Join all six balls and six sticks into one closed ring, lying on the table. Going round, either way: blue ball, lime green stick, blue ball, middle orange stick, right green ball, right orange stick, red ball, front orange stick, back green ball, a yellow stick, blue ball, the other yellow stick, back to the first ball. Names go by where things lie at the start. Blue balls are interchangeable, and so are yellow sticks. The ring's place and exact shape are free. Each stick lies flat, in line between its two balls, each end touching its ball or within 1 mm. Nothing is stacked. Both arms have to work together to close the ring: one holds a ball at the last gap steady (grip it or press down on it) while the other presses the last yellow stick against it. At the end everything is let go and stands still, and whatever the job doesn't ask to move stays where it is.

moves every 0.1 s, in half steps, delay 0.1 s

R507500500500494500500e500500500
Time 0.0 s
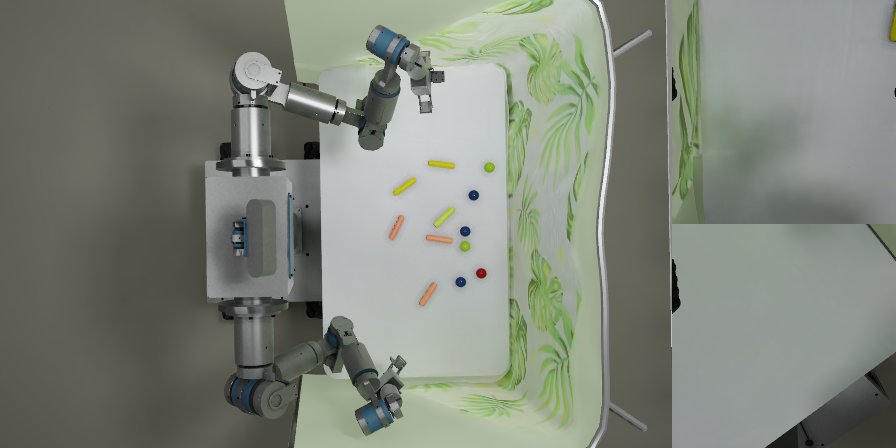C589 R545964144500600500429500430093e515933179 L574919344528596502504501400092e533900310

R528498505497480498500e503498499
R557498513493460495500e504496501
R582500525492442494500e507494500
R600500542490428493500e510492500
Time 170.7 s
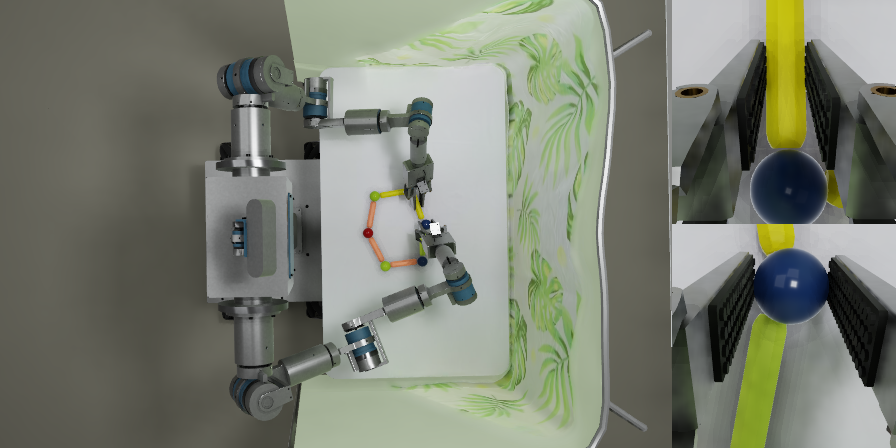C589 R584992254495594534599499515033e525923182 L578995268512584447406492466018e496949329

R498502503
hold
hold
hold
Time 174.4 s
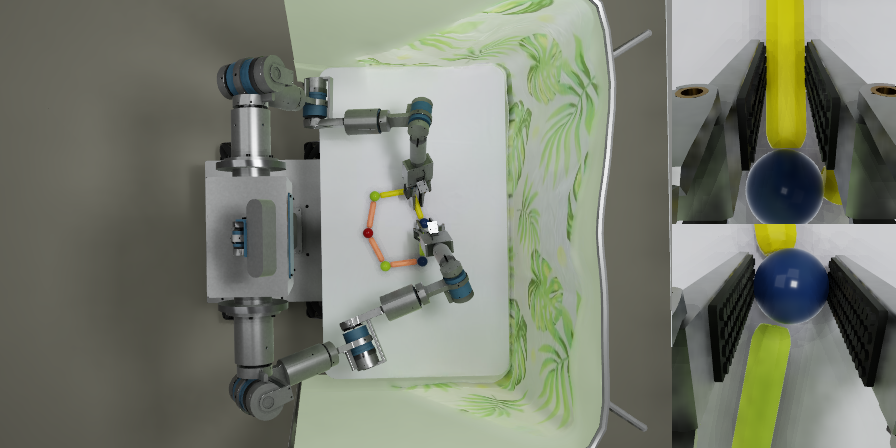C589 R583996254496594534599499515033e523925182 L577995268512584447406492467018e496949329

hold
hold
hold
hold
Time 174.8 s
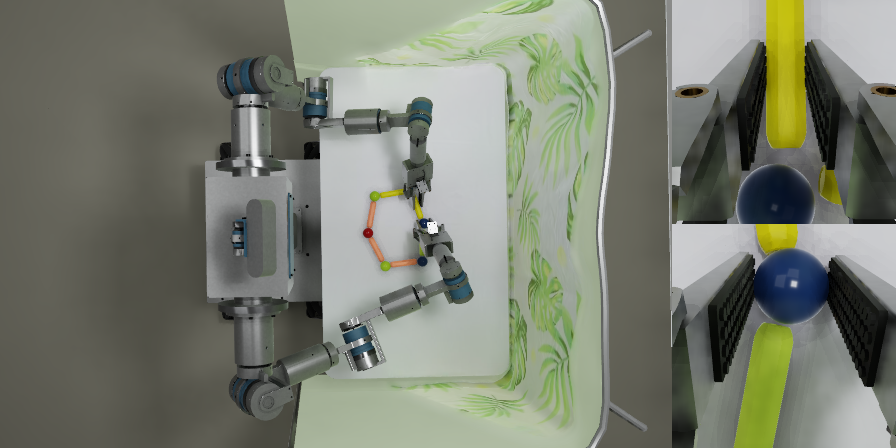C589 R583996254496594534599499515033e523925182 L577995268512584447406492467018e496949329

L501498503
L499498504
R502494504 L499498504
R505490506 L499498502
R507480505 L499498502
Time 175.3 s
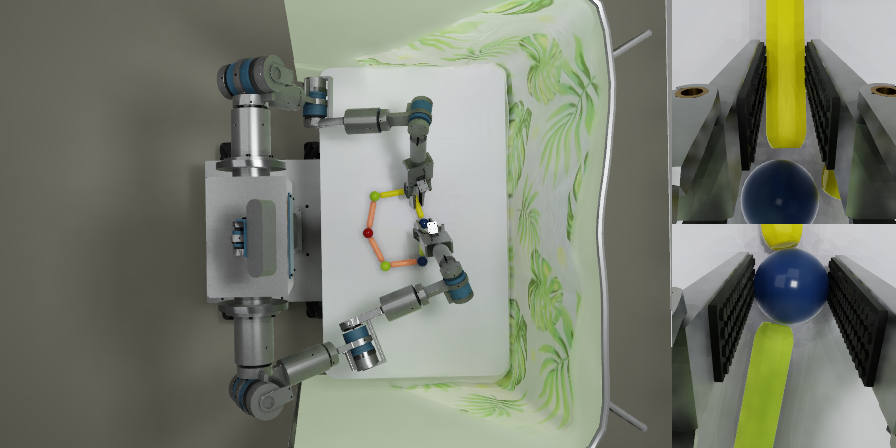C589 R584996254496594534599499515033e524925182 L578995269512584447406492466018e496949329

R504474501 L502498501
R503472499
R501470498 L503498499
R500480500
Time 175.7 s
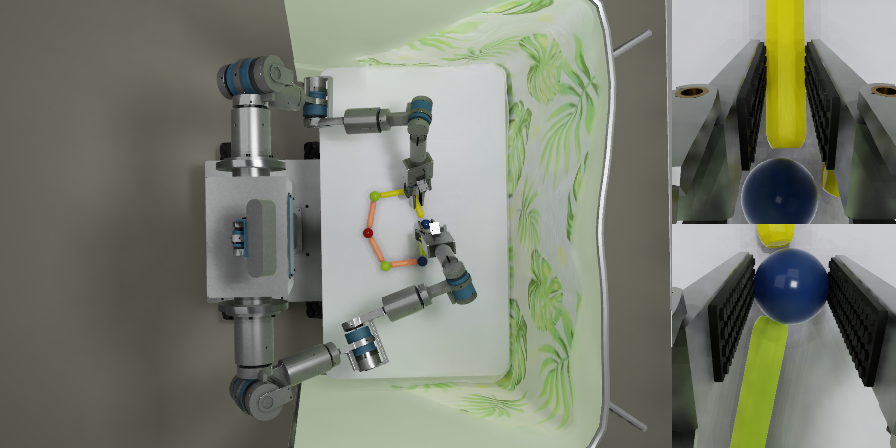C589 R584991254495594533599499515033e525923182 L578995269512584447406493466018e497949329

R503486492 L506500502
R504484481 L509500501
R503482478 L512498501
R505482479 L513500499
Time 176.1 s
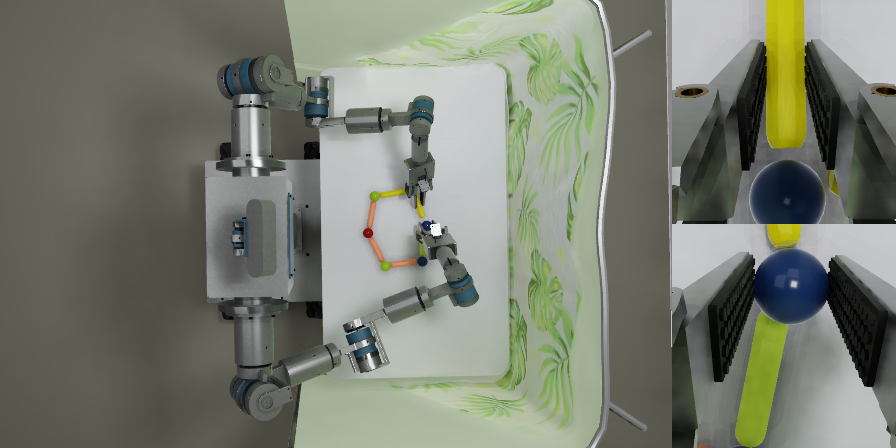C589 R584987251495594533599499516033e526923181 L579995269512584447406492467018e498948329

R505482479 L513500499
R503482478 L512498501
R502484480 L510498500
R503490478 L509500501
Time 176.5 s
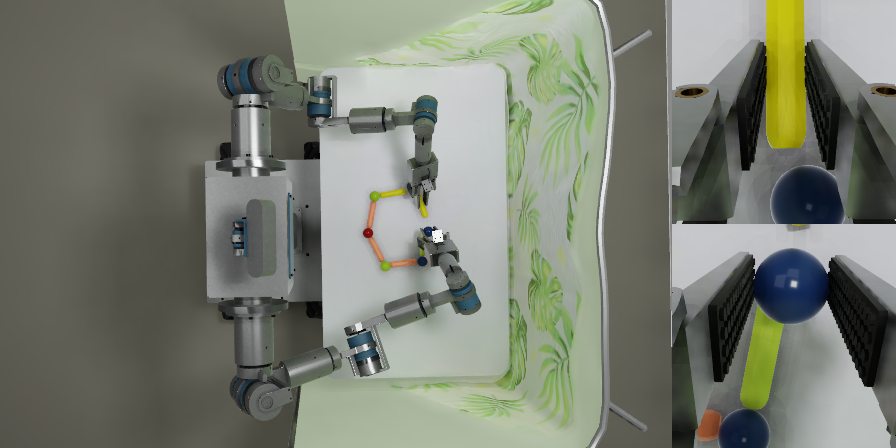C589 R585983247495594533599499515033e527923178 L581994269512584447406492467018e500947329

R504496476 L510500502
R504496476 L510500502
R502496480 L509500501
R503498482 L506502502
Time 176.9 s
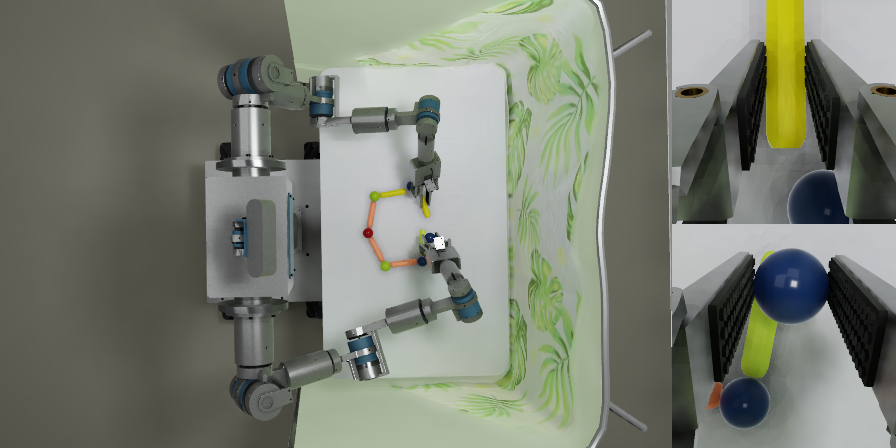C589 R585982242496594533599499515033e527924175 L583994269512584447406492467018e501946329

R503498485 L506500502
R503498485 L506500502
R502498487 L506500502
R502498487 L506500502
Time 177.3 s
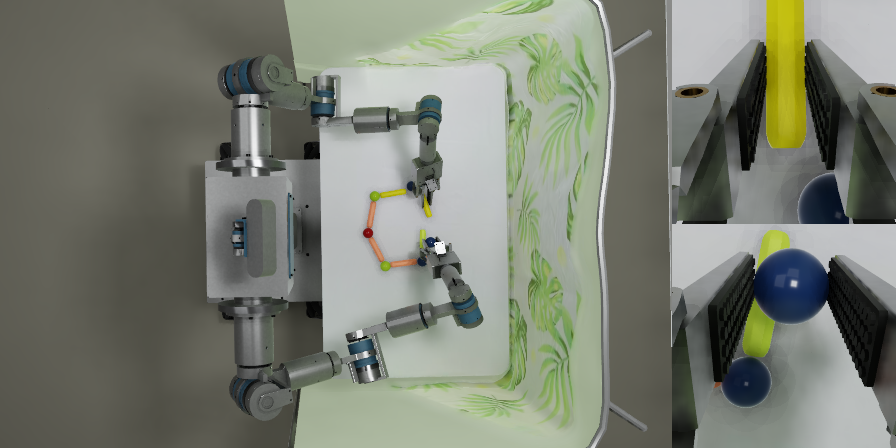C589 R586982239496594533599499515033e527924174 L584995269512584447406492467018e502946330

R502498490 L504500501
R501498491
R500498493 L502502501
R500500493
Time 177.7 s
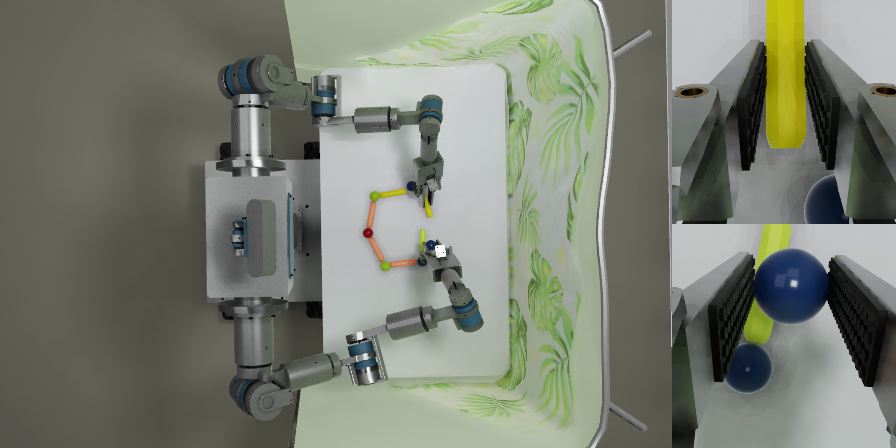C589 R586982237496594533599499515033e527925172 L585995269512584447406492467018e502946330

R500500493
R500500493 L503500499
R502498494
R502500494
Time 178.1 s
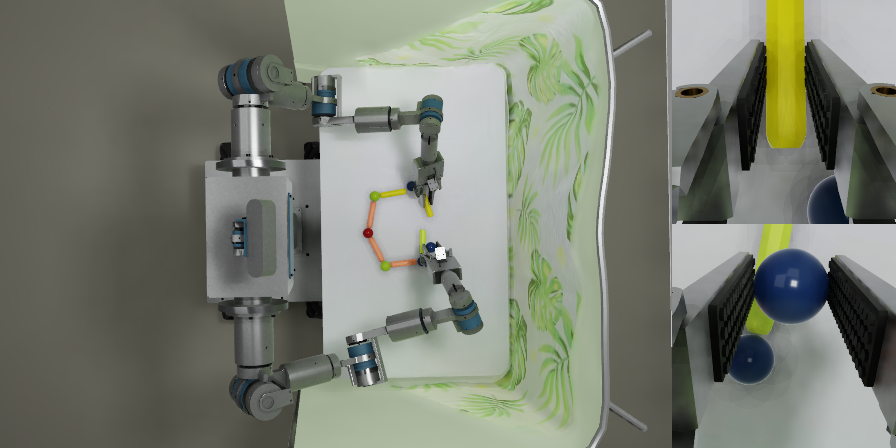C589 R586982236496594533599499515033e527925171 L585995269512584447406492467018e503946330

R501500496 L502502501
R501500496
R501498496
R501500496
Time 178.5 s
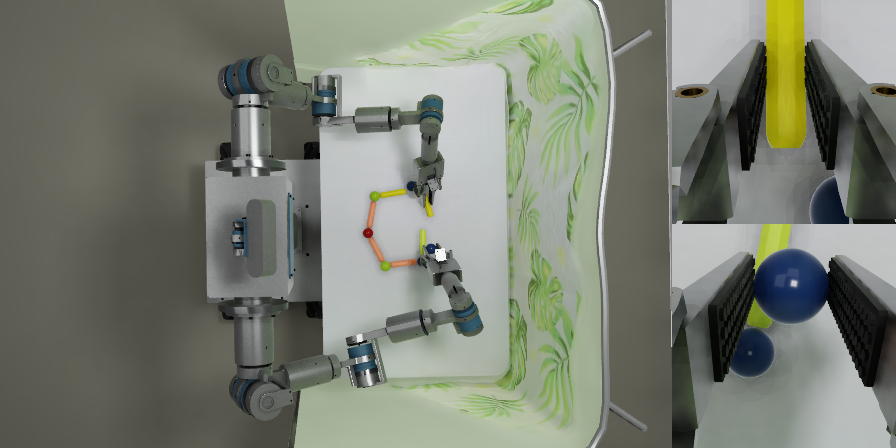C589 R586982235496594533599499515033e527926171 L585995270512584447406492467018e503945330

R501500496
R501500496 L500502500
R501498496e496502509 L503502499
R501500496e496502509
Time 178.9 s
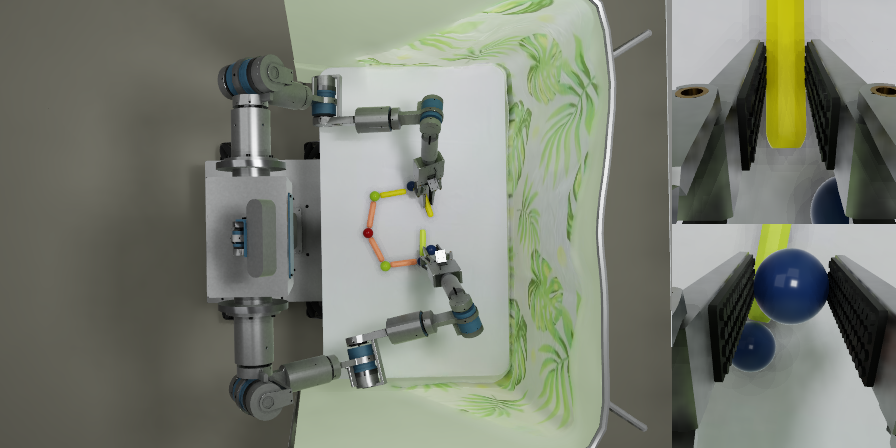C589 R587982233496594533599499515033e527926170 L585995270512584447406492467018e503945330

R502500494
R501500496
hold
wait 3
L500500500500500500519
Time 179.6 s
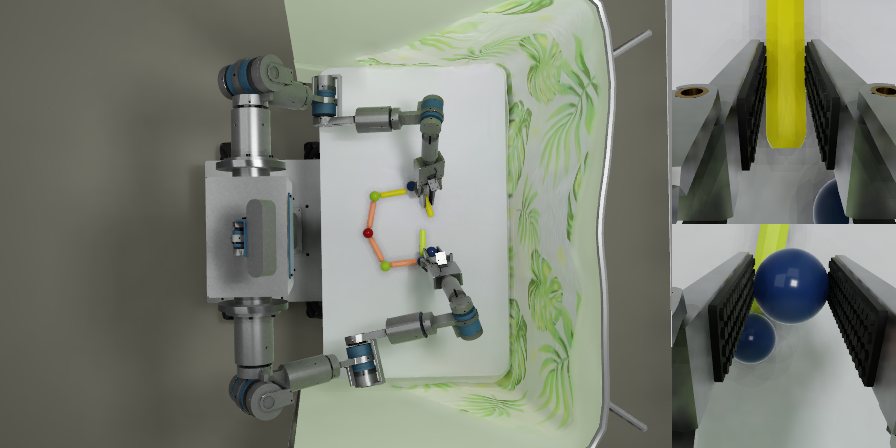C589 R586982232496594533599499515033e527926171 L586995270512584447406492467018e503945330

L500500500500500500519
L500500500500500500514
hold
hold
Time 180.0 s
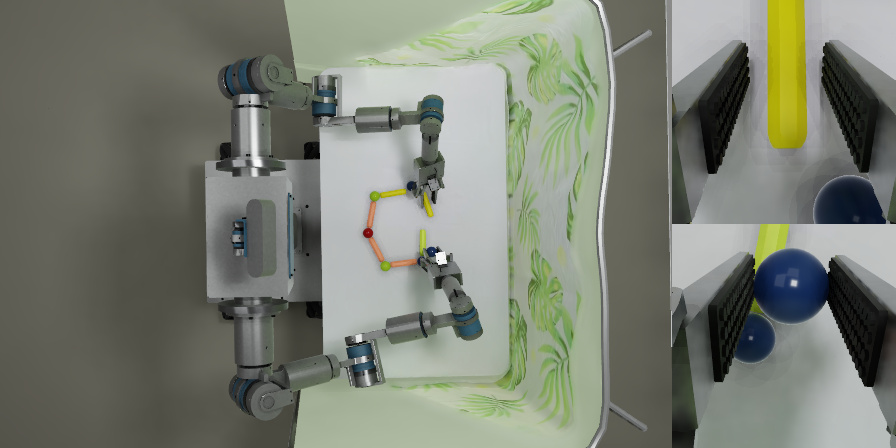C589 R586982232496594533599499515033e527926171 L586995270512584447406492467034e503945330

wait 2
L500478500
L500456500
L502440501500500500540
L502434501500500500540
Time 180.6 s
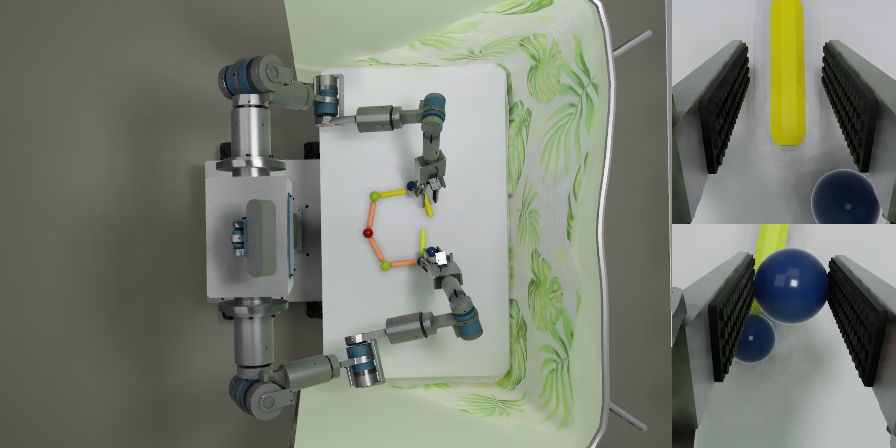C589 R586982232496594533599499515033e527926171 L586988271512584447406492466046e506943329

L501430498500500500528
L501430498500500500509
L503460499
L500488500
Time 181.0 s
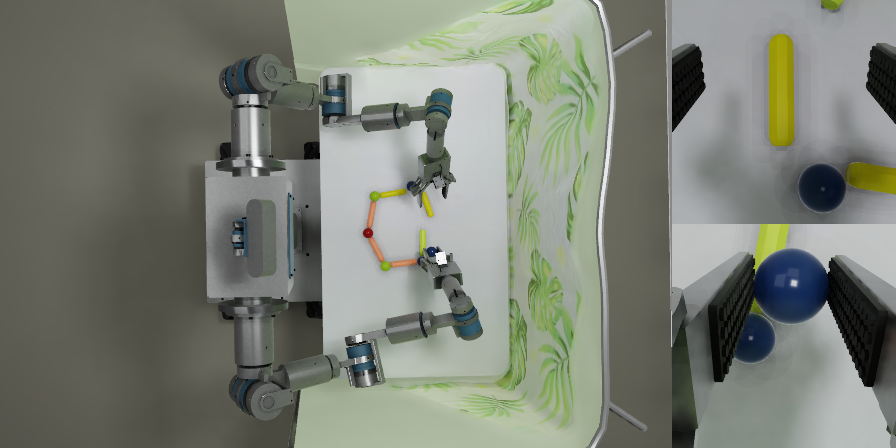C589 R586982232496594533599499515033e527926171 L586976270512584447406492466073e510940329

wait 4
Le500500500
L500502500501502498500e500500500
L500502500502506497500e500500500
L499502502503508495500e500500500
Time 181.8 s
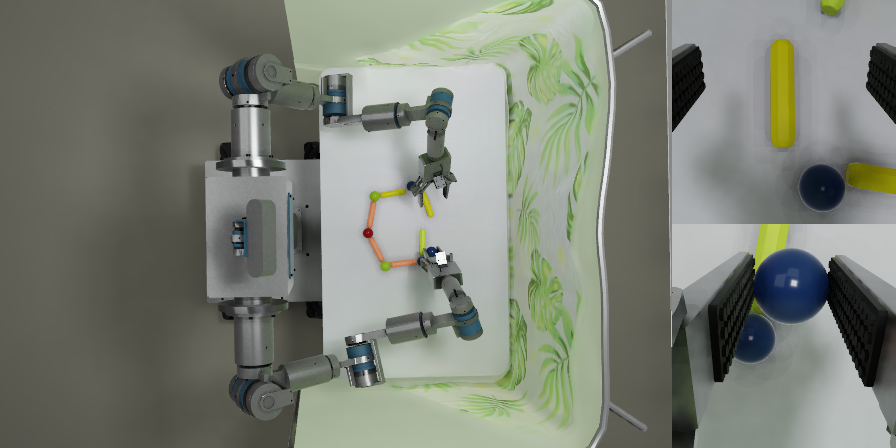C589 R586982232496594533599499515033e527926171 L586975270512584447406493468073e510940329

L499502502505510493500e497502501
L497504501504512491500e497502501
L496504502504514491500e496502499
L496506502507518490500e498502499
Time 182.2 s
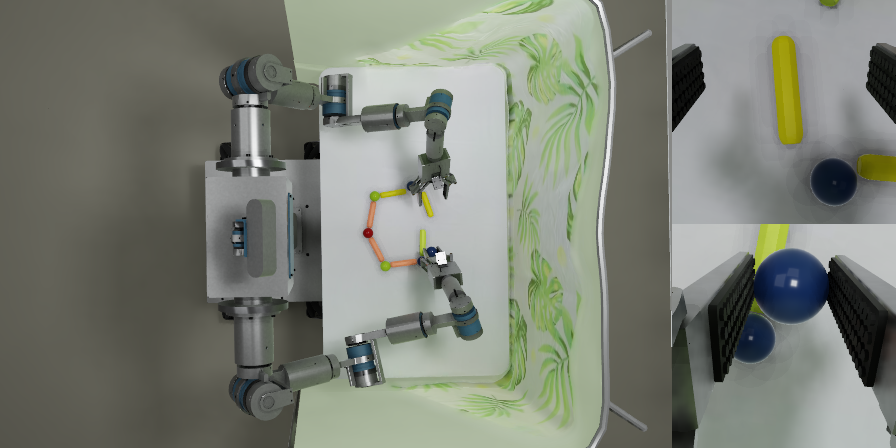C589 R586982232496594533599499515033e527926171 L586976271513585449403500476073e510940329

L498506503508520489500e498500499
L498506503507520486500e497502501
L498506503507522486500e496504499
L495508504509526487500e498502499
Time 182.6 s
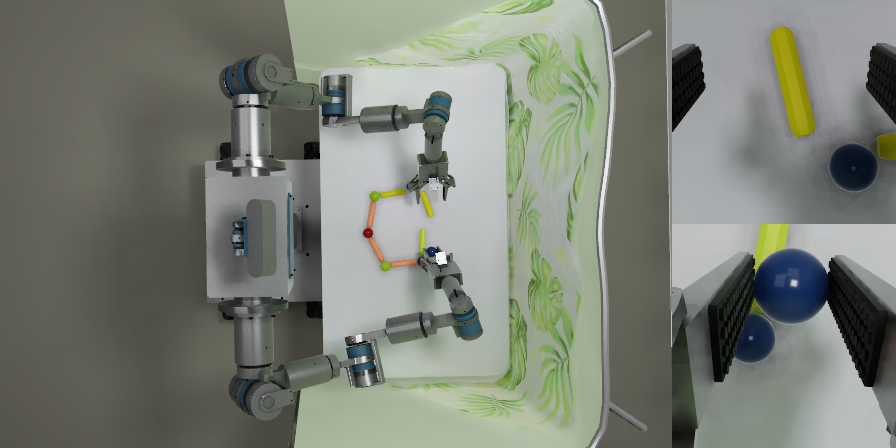C589 R586982232496594533599499515033e527926171 L585977271513586452401511492073e510941329

L495508504510528485500e498502499
L495508504510528482500e496504499
L494508505510530482500e494504501
L494510505513532482500e497502501
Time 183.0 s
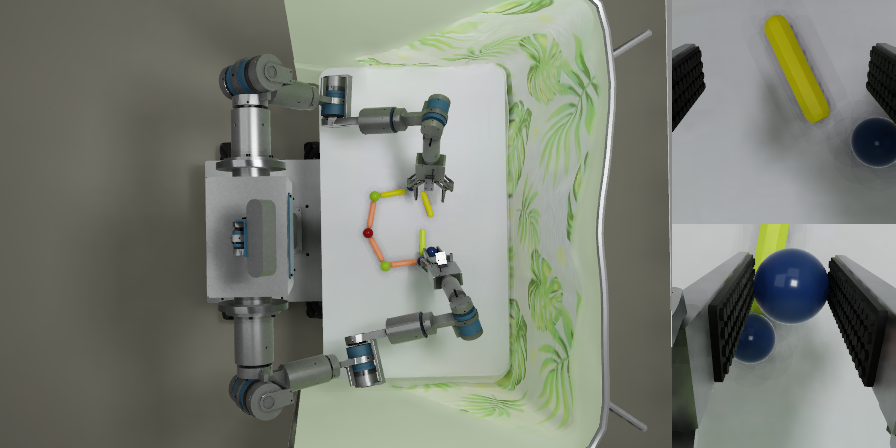C589 R586982232496594533599499515033e527926171 L584979272514588455404523515073e509941328

L494508505513534482500e498502499
L494508505513536482500e497502498
L495508507515538481500e497502498
L495510507515540481500e498502499
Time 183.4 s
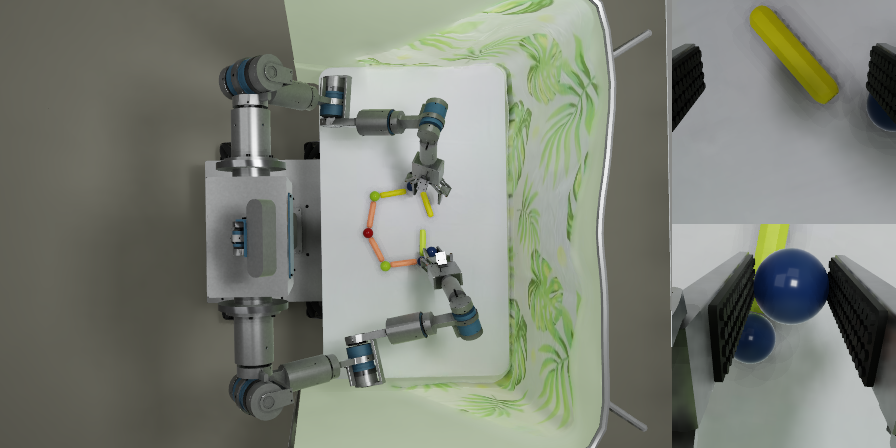C589 R586982232496594533599499515033e527926171 L583981274515591460416533543073e508942328

L494510505514540480500e496504499
L494508505515540481500e496504499
L494508505515542481500e497502498
L493508507515544481500e496504499
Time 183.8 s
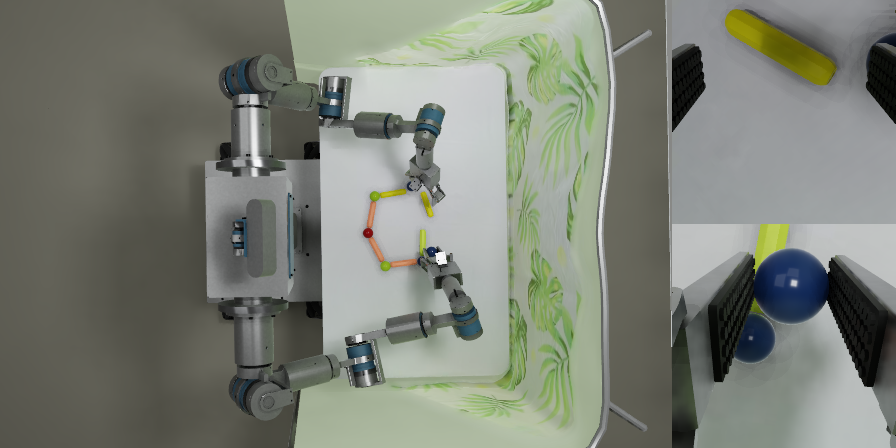C589 R586982232496594533599499515033e527926171 L582982275517592466439537570073e507943328

L494508508517546483500e496502499
L494508508517548483500e497502501
L494506505517548483500e494504501
L494506505517548483500e494504498
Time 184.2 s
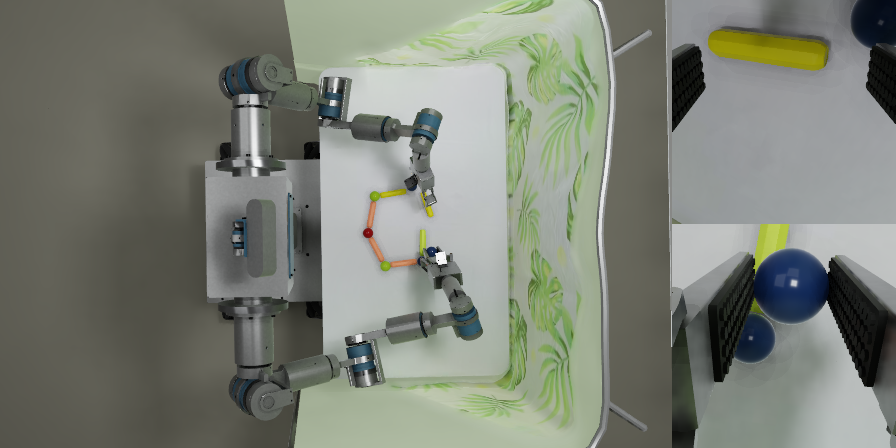C589 R586982232496594533599499515033e527926171 L580984276518594471474533591073e507943328

L493506507517548483500e493506500
L493506507519548484500e494504501
L494506505519550484500e496504499
L495506507519552484500e494504498
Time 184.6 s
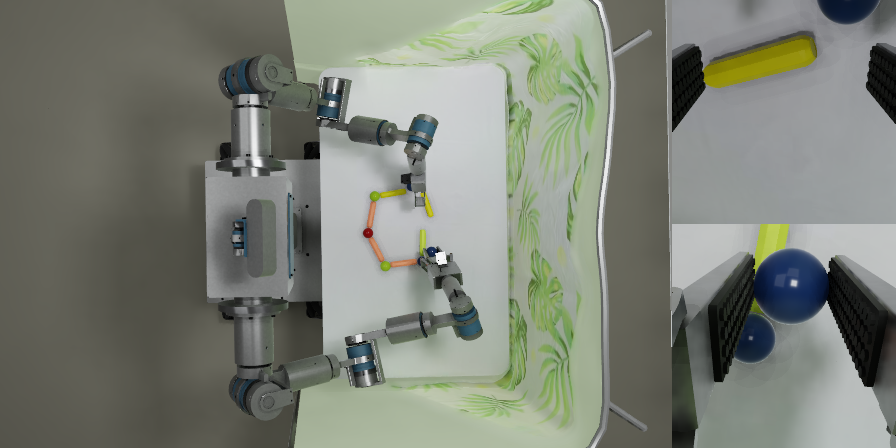C589 R586982232496594533599499515033e527926171 L579985278520595477513521597073e505944328

L495506507520550485500e494504498
L493504507520550485500e496504499
L494502505520552485500e494504501
L494504505521552488500e496504499
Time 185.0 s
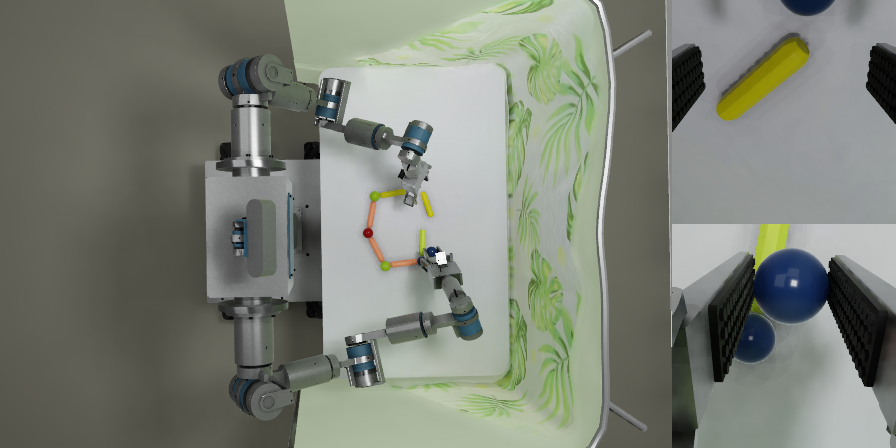C589 R586982232496594533599499515033e527926171 L578986279524596483552503586073e504945328

L494504505521552488500e496502499
L494502505521550488500e494504501
L494502505521550490500e496504499
L494502505521552490500e496502499
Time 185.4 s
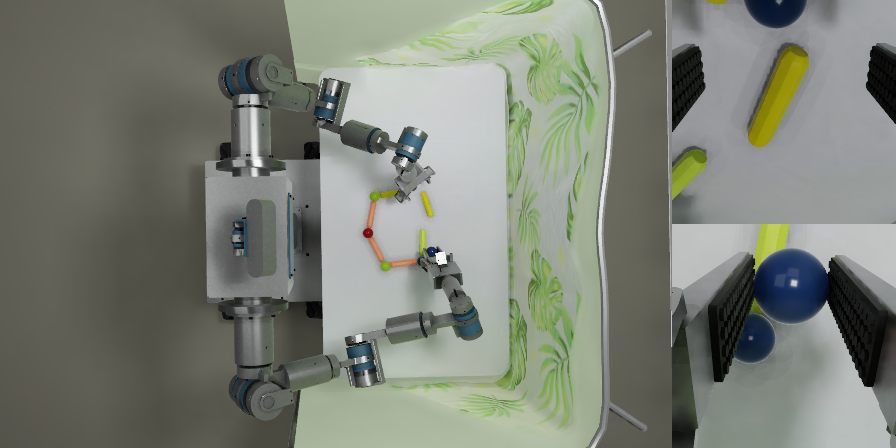C589 R586982232496594533599499515033e527926171 L576987280526596488580485558073e503946328

L494500505521550490500e494504501
L494500505521550490500e494504501
L495500504521550490500e493504500
L495500504520548492500e494504498
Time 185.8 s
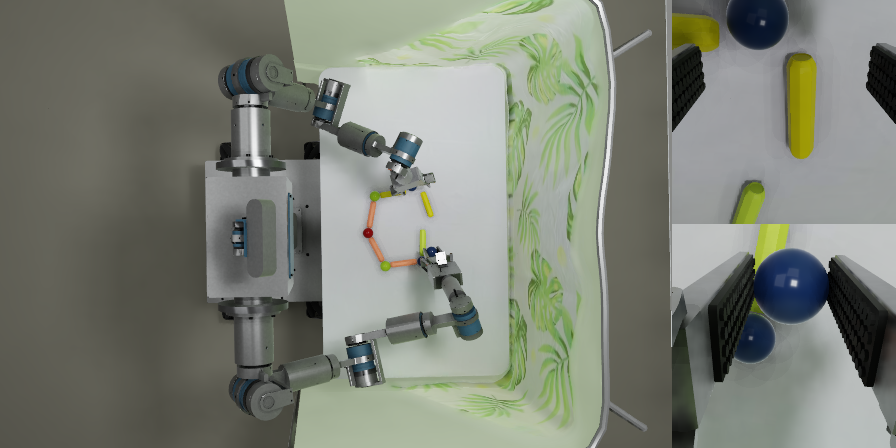C589 R586982232496594533599499515033e527926171 L575986281530595493594472520073e502946328

L495500504522546493500e496502499
L495500504522546493500e497502501
L496500502522546493500e496504499
L495500504521544495500e496504499
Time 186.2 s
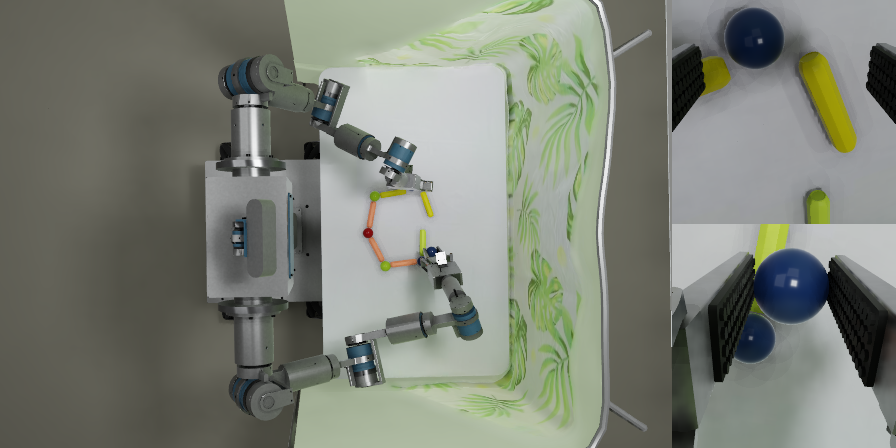C589 R586982232496594533599499515033e527926171 L574986282533594497593467482073e501947328

L495498504521544495500e496502499
L496498502521542495500e496502499
L494498501519540496500e496502499
L494498501519540496500e497502501
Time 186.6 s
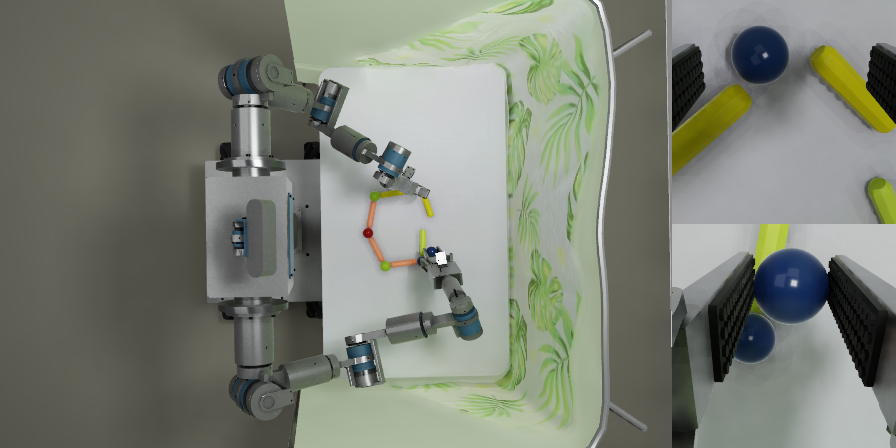C589 R586982232496594533599499515033e527926171 L573986283535594501580470448073e500948328

L496498502519538496500e496502502
L496498502518536498500e496502499
L496498502517534497500e496502499
L496498499517532497500e494504501
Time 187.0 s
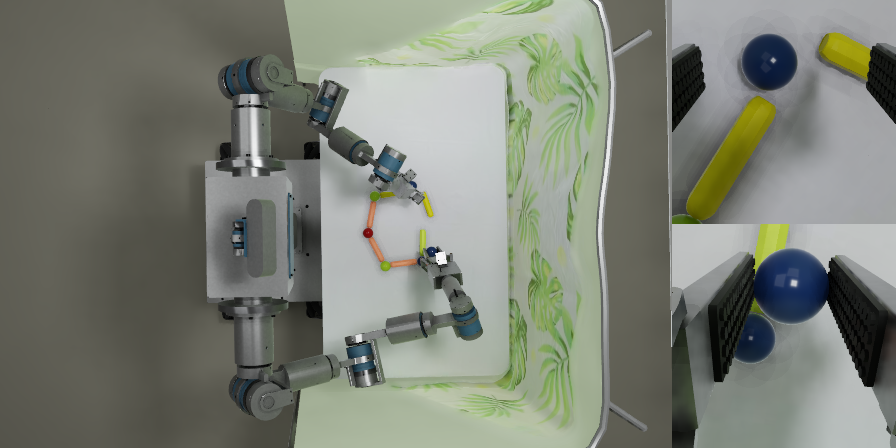C589 R586982232496594533599499515033e527926171 L572985283538592503562477425073e500948328

L496498499517532497500e497502501
L497498501516530499500e497502501
L497498501514526500500e497502501
L497498501513524499500e497502501
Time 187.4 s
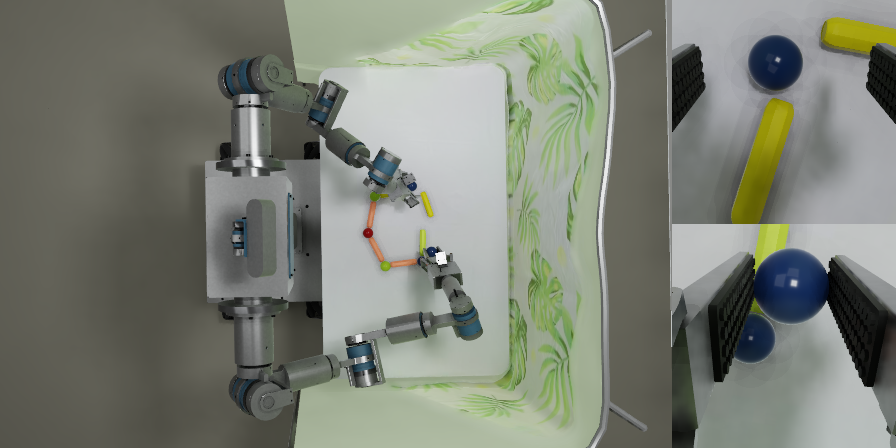C589 R586982232496594533599499515033e527926171 L571985283540592506543487411073e499948328

L497498501511524498500e496502502
L497498501511522498500e496502502
L497498501511518498500e498502499
L497498501510516500500e498500499
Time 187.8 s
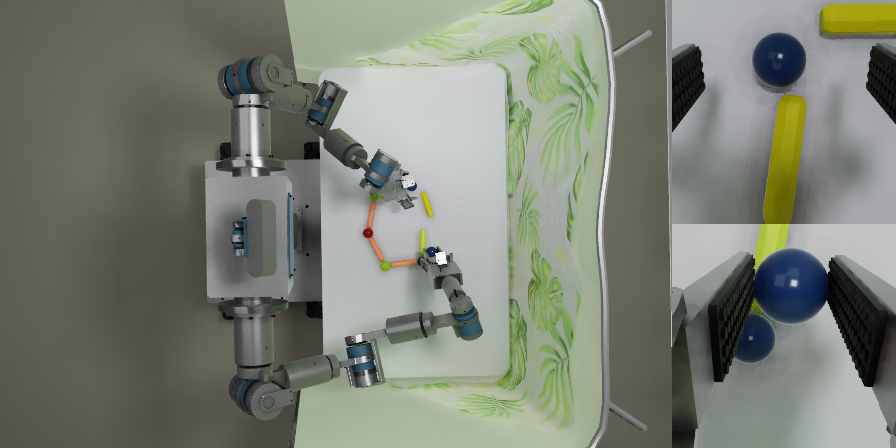C589 R586982232496594533599499515033e527926171 L571985283542590506528494404073e498949328

L498498499507514500500e498500499
L500498500506512499500e500500500
L500500500506510499500e499500502
L500500500504506501500e500500500
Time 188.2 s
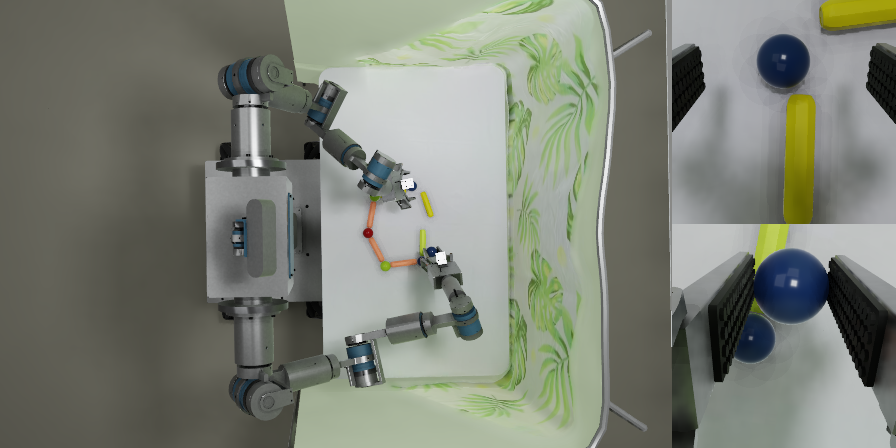C589 R586982232496594533599499515033e527926171 L571984283543590507519499402073e498949328

Le498500499
Le497502501
hold
hold
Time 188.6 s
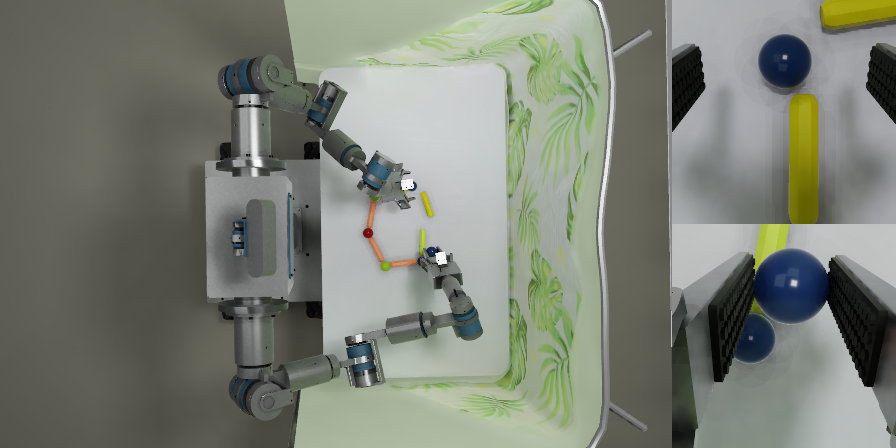C589 R586982232496594533599499515033e527926171 L571984283543590507518500402073e498949328

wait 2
L506510502501502498476
L512520504501502498476
L514524505500500500483
L514522505
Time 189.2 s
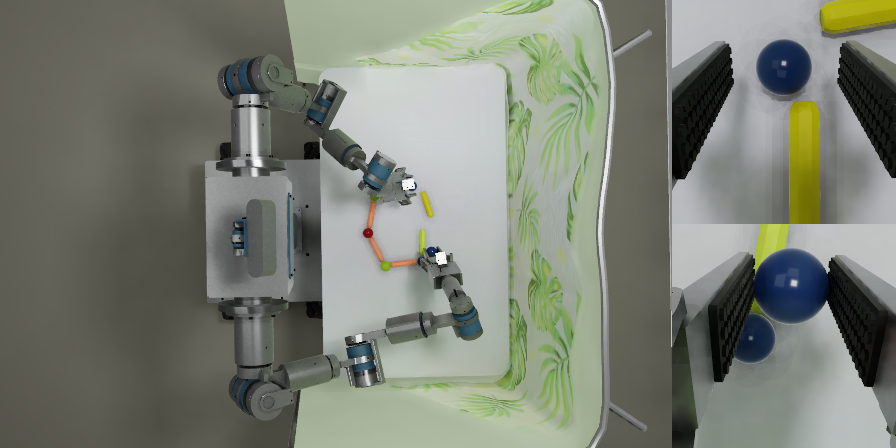C589 R586982232496594533599499515033e527926171 L572987283543590507517500402048e497949328

L508514503
L503512502
L502516501
L502518501
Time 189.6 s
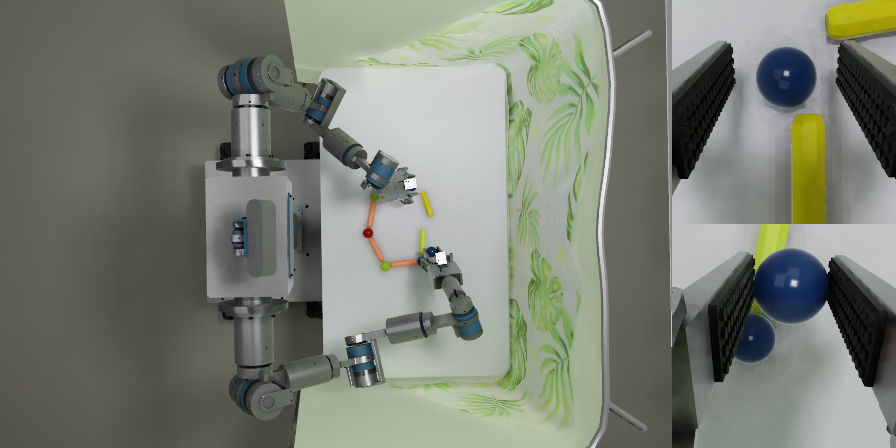C589 R586982232496594533599499515033e527926171 L574990284543590507517500402048e496950330

L502518501
L502516501
L502508501
L502508501
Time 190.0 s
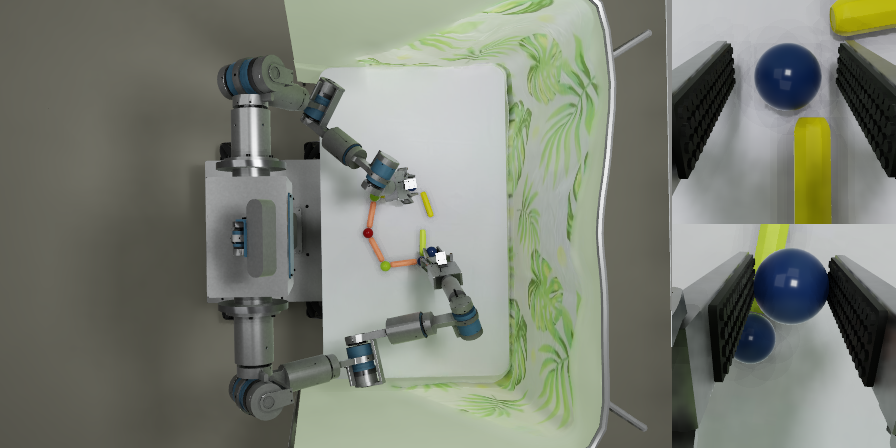C589 R586982232496594533599499515033e527926171 L574993284543590507517500401048e495951330

L500510500
L500510500
L500510500
L500508500
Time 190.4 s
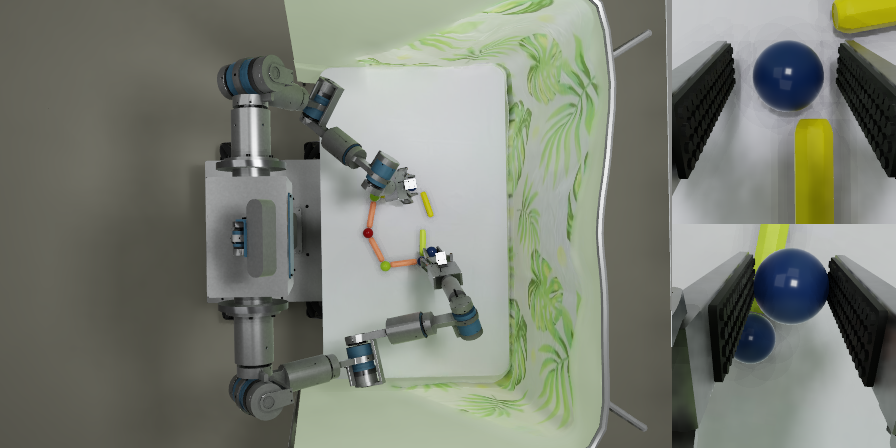C589 R586982232496594533599499515033e527926171 L574995284543590507517500401048e494951331

L500508500
L500508500
L500506500
L498504499500500500476
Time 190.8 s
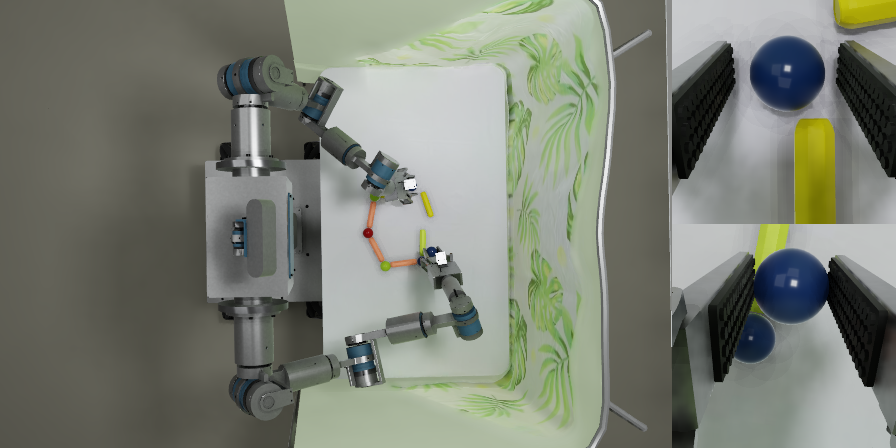C589 R586982232496594533599499515033e527926171 L574997284543590507517500401048e494951331

L500500500500500500476
L500500500500500500485
L500500500500500500493
L500500500500500500493
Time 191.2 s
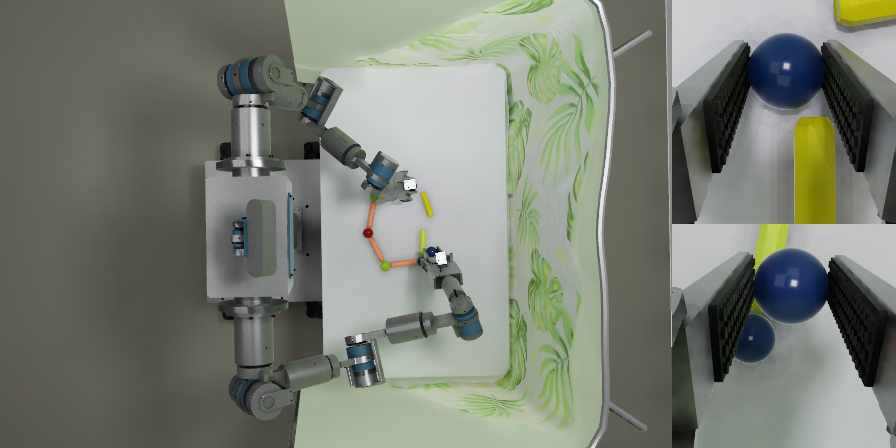C589 R586982232496594533599499515033e527926171 L574997284543590507517500401032e494951331

L500500500500500500492
L502500501
L504498501
L503498499
L501500496
L501500496
L502500497
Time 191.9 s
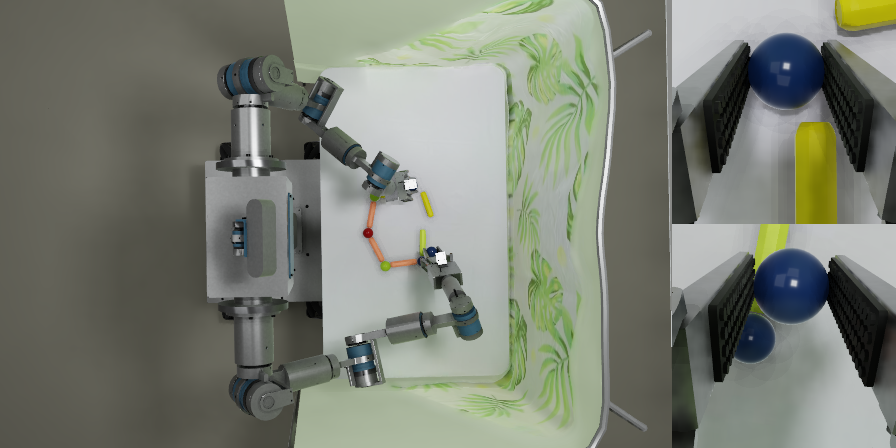C589 R586982232496594533599499515033e527926171 L575997284543590508517500401032e494951331

L502500494
L501500496
L501500496
L501500496
